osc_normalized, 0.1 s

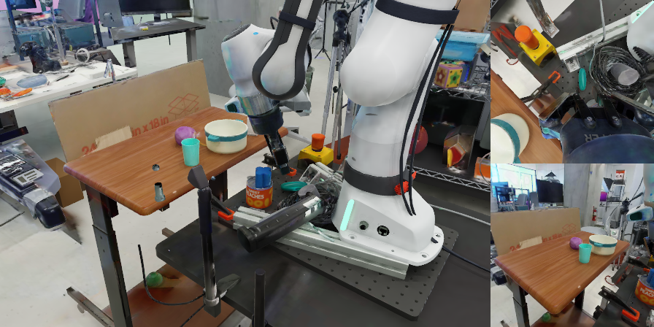R 237 -23 39, -22 -26 -94, -75 66 -1, 35. Camera -257 693 509, 58 -67 -47, -75 -66 0

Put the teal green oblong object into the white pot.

[-0.012, -0.012, -0.054, 0.000, 0.000, 0.000, 0.18]
